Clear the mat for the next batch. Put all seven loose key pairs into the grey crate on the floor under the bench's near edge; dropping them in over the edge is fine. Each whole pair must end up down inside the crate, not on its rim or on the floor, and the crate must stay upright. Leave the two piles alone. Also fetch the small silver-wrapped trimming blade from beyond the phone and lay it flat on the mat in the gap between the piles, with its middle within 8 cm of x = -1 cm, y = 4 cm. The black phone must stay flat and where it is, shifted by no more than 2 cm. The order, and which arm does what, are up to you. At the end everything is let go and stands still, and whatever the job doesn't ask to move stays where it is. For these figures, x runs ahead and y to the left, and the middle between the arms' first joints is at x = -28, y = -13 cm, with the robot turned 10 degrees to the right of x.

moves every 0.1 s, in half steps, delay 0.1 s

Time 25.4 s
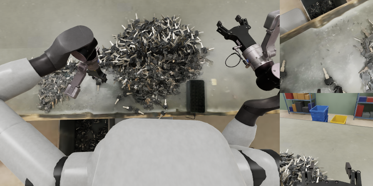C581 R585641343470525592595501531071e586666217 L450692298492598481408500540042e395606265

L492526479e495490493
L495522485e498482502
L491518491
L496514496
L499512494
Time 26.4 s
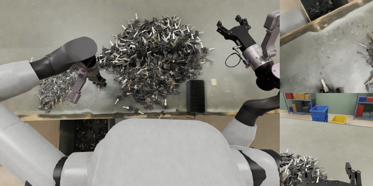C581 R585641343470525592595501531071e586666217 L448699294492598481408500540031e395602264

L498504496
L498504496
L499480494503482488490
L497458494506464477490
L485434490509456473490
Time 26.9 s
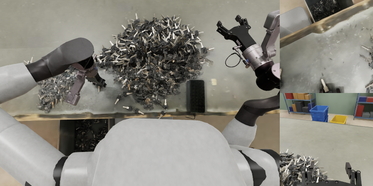C581 R585641343470525592595501531071e586666217 L448695293502598483404507529031e391601256

L476426482509454475490
L455434463506452477490
L439446448504452478490
L421468430498450484490
L412486419493450487490
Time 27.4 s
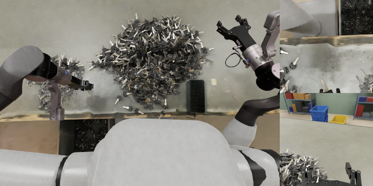C581 R585641343470525592595501531071e586666217 L435681282527596492404526488031e381598222

L409500407485450492490
L412506397479452494490
L418512389472456497490
L423514386468458501490e527446432
L431516383464464502490e519430466
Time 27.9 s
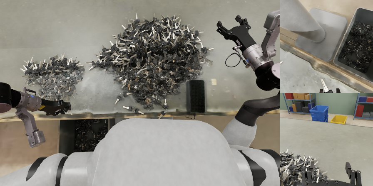C581 R585641343470525592595501531071e586666217 L414683256536592486419523446031e384596193

L436516377458468502490
L447516388458474502490
L455516403462476502490
L475510445480486502490e498464520
L490504479494496501490e498474516
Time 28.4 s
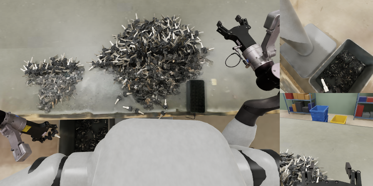C581 R585641343470525592595501531071e586666217 L402687231540585467434502425031e387585190

L499498494
hold
hold
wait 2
L500500502500500500514
L500500500500500500514
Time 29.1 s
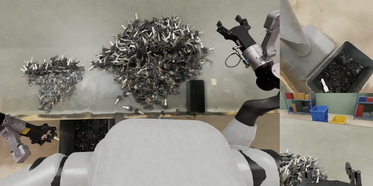C581 R585641343470525592595501531071e586666217 L402687231540585466433501426031e387582192

L500500500500500500512
hold
hold
hold
hold
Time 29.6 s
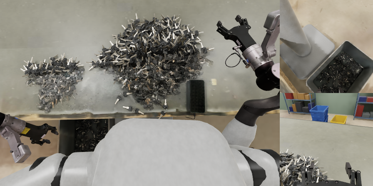C581 R585641343470525592595501531071e586666217 L402687231540585466433501426043e386582193

L515500514496486496500
L531498529493474491500
L542500540491464489500
L550500547493458489500e490486535
L557500550493454489500e493482529
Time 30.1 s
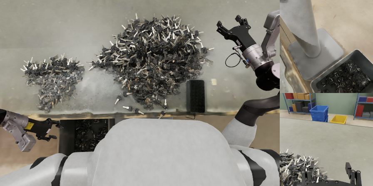C581 R585641343470525592595501531071e586666217 L411686240555580475455502410043e385583196

L562500546491454487500
L568502547495454485500
L570502547497454486500
L574504542497454486500
L574504540500456484500
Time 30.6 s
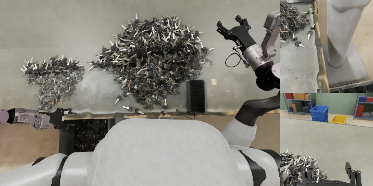C581 R585641343470525592595501531071e586666217 L426686252569572497494502400043e384581199

L577504536502456482500
L577506534502454482500
L580508526502454480500e494498518
L580510520504456480500e491506529
L579512510502458480500
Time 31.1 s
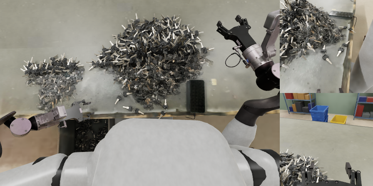C581 R585641343470525592595501531071e586666217 L447688265573559536542504409043e383583202

L578510506502458480500
L570510501499462488500
L563512496496466496500
L539506494498482498500
L519500490
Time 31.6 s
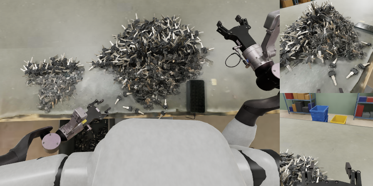C581 R585641343470525592595501531071e586666217 L462690266562553558568500427043e381589209

hold
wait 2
L519506514
L535512530
L544512539
L546512541
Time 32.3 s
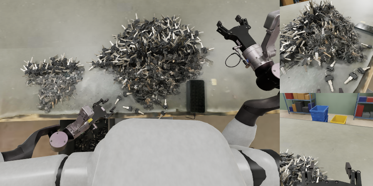C581 R585641343470525592595501531071e586666217 L467693270562553558568500427043e380595214

L541514536
L535514530
L524514522
L518514518
L511514513
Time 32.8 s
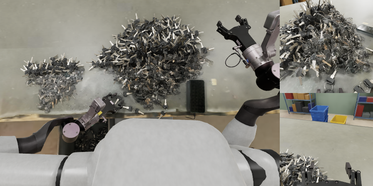C581 R585641343470525592595501531071e586666217 L474696276562553558568500427043e380604223

L505510509
L501508506500502500464
L498508504500502502464
L498506500500500502468
L498506498500500502478
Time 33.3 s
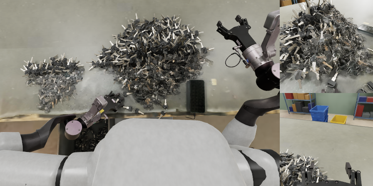C581 R585641343470525592595501531071e586666217 L476698278563552558567500426022e380607225

L498506498498500502478
L498506498498500502478
L498506498
L496474496501516492490
L494444495504530482490
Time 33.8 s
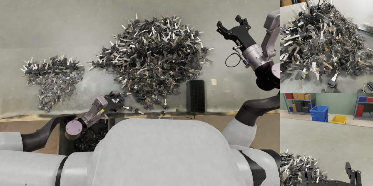C581 R585641343470525592595501531071e586666217 L477696276568551553563497422022e380604222

L467422507507532489490
L456418502506534497490
L424436498503530508490
L398458492502530518490
L373482487499528526490
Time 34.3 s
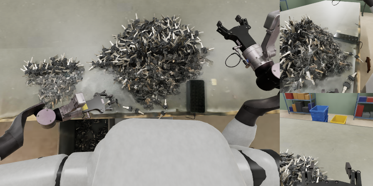C581 R585641343470525592595501531071e586666217 L464680272582550528534496406022e381591208

L361496486499528528490e513458467
L357502482499528528490e509468487
L358506476499530528490
L365508459500530524490
L373510447500530520490
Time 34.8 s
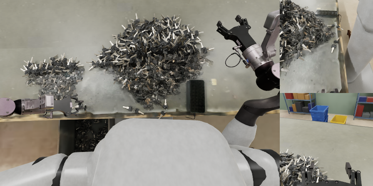C581 R585641343470525592595501531071e586666217 L429680264573568504506500400022e383583201

L391514423498530516490
L407518406499530512490
L426520396497528508490e508470501
L438518395497526508490e508470503
L455514409495522506490
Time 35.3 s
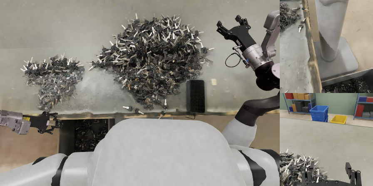C581 R585641343470525592595501531071e586666217 L407685240564575484477499403022e385579200

L465512426496516502490
L482506462498508500490
L495502489
hold
hold
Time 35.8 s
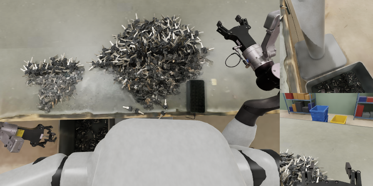C581 R585641343470525592595501531071e586666217 L402686231562575478470497405022e385577199

L500500500500500500514
L500500500500500500514
L500500500500500500512
hold
hold
hold
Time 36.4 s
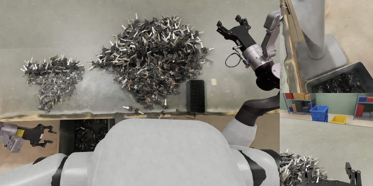C581 R585641343470525592595501531071e586666217 L402686231562575478470497405035e385577199

hold
L516498518500500500507
L533498535500502502507
L555496558
L570496569504504500500
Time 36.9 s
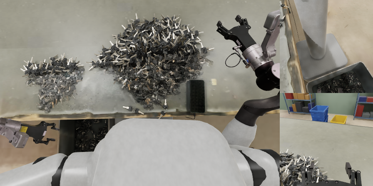C581 R585641343470525592595501531071e586666217 L408686237561576477470495405042e384579201

L583494579504504500500
L592494583504504500500e484526539
L602494584504506500500e483534547
L607494577502506500500
L619494560502506500500
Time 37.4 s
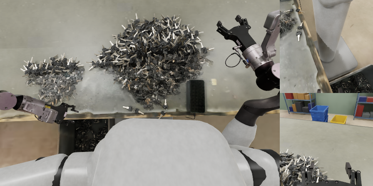C581 R585641343470525592595501531071e586666217 L431686257559578477468496405042e381587210

L628494547504506500500
L630502529504506500500
L629508519504504500500
L617514516504504500500
L607518519506504499500
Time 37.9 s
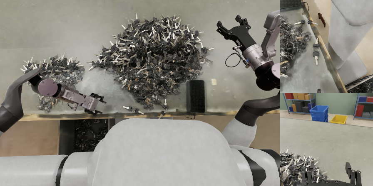C581 R585641343470525592595501531071e586666217 L459687265556580478467497406042e379600221

L587516519506504501500
L569514513
L540506506
L514502501
hold
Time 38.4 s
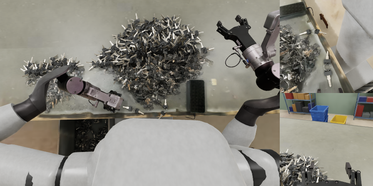C581 R585641343470525592595501531071e586666217 L476690268555581479465500406042e382613233

hold
L517506496
L535512489
L544516480500500500500
L544518480
L540518482
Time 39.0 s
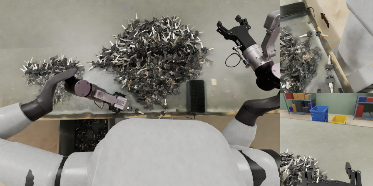C581 R585641343470525592595501531071e586666217 L483694266555581480466500406042e384617236

L534518483
L523518486
L517516490
L511514495
L506512497
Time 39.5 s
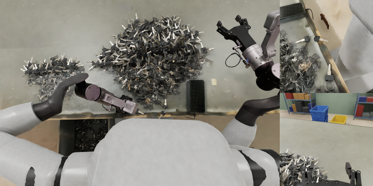C581 R585641343470525592595501531071e586666217 L489697264555581480465500406042e386622239

L502510498500498500465
L500508498500498500465
L498506500500498500469
L498504500500500500479
L496504500500500502479
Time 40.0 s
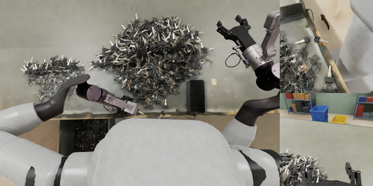C581 R585641343470525592595501531071e586666217 L490698263556580480466501406022e386623239

L496504500500500502479
L496504500
L494472501492504497490
L490440501484508494490
L475422512487506493490
L461418512490506495490
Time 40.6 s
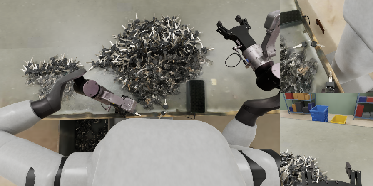C581 R585641343470525592595501531071e586666217 L488691262557577471462494408022e385620238

L427442511
L405464509
L379488506506494505490
L369498507510492505490
L359502500509492507490
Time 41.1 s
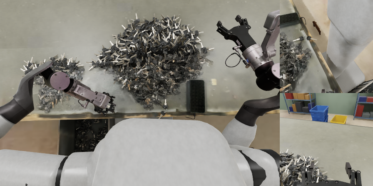C581 R585641343470525592595501531071e586666217 L463680263558576471460495408022e380603224

L357504500509492507490
L356506494505494507490
L357506488504494504490
L370510469502494502490
L379512448e516438477
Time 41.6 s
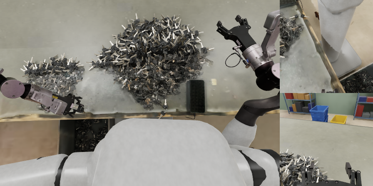C581 R585641343470525592595501531071e586666217 L428681261556580478464501407022e381586209

L397516427e517436486
L406518410496498500490
L427518402494500497490
L437518403492500497490
L456512417492500497490
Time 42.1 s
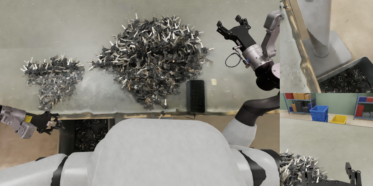C581 R585641343470525592595501531071e586666217 L408684242558578477463500407022e384576205

L465512430494500499490
L484506462
L495500489
hold
hold
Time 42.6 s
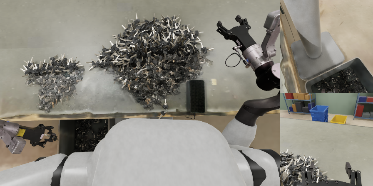C581 R585641343470525592595501531071e586666217 L403686231558577474463497407022e385574204

hold
L500500502500498500514
L500500500500500500514
L498500500500500500512
hold
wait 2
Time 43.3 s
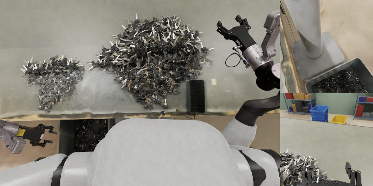C581 R585641343470525592595501531071e586666217 L403686231559577475463497407035e385574203

hold
L518500518508506501507
L537498536514512499507
L563496558520516502505
L577496572521516506500
